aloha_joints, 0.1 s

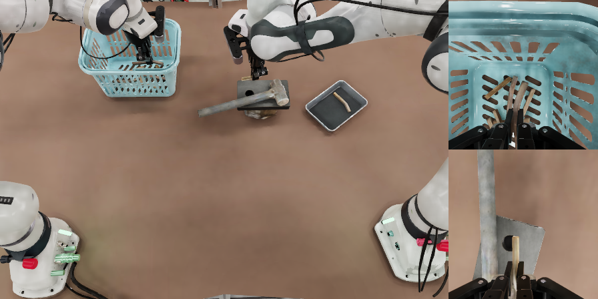R joints 24 21 18 -108 -6 128 -57, 469 -111 166, -1 2 -100, 98 22 0, 8. L joints -4 27 -24 -108 9 135 59, 576 240 131, 0 -9 -100, -100 1 0, 9. Camera -245 9 1071, 45 -1 -89, -4 -100 -1
[-0.069, 0.478, -0.426, -1.880, 0.163, 2.349, 1.037, 0.10, 0.424, 0.366, 0.318, -1.877, -0.104, 2.240, -1.000, 0.09]

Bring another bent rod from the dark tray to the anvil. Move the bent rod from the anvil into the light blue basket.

[-0.109, 0.572, -0.385, -1.854, 0.226, 2.417, 1.009, 0.00, 0.442, 0.427, 0.307, -1.860, -0.154, 2.290, -0.997, 0.00]
